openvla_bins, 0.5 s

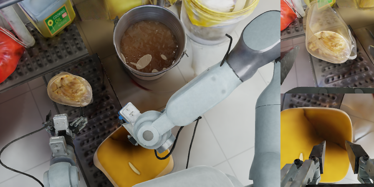R -9 129 1166, -12 13 98, 71 -69 18, 33. L -260 52 1220, -12 -66 74, 99 -13 5, 101. Camera 1437, 0 -26 -97

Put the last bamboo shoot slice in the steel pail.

121 184 135 118 138 127 85 128 128 128 128 128 128 255
